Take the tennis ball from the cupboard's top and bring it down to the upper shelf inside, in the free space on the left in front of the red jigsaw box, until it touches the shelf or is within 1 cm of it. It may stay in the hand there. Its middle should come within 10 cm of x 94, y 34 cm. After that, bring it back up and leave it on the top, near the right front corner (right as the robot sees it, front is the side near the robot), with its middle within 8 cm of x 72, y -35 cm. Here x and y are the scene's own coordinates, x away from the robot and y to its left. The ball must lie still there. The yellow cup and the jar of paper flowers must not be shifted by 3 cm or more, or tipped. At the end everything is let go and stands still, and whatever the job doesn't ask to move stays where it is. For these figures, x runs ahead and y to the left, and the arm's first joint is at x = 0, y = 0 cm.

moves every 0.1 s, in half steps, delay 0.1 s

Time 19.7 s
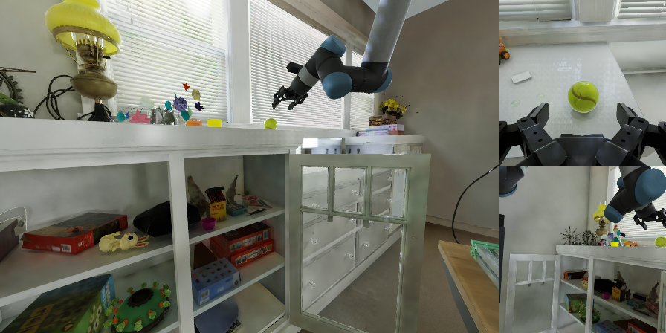C506 R534462464454550574585500552085

hold
hold
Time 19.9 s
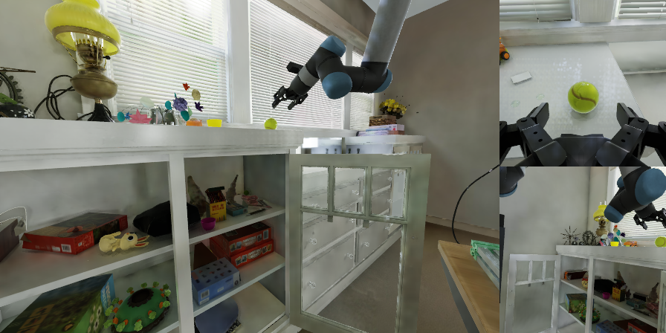C506 R534462464454550574585500552085

hold
hold
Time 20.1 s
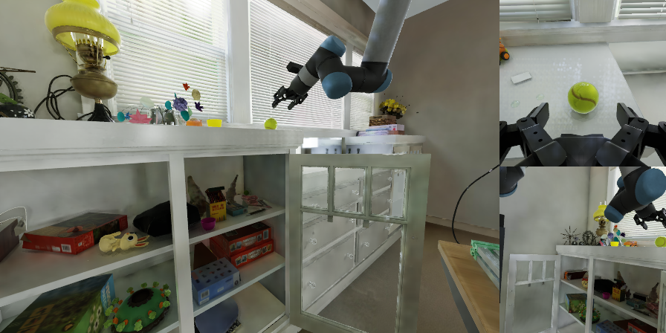C506 R534462464454549574585500552085

hold
hold
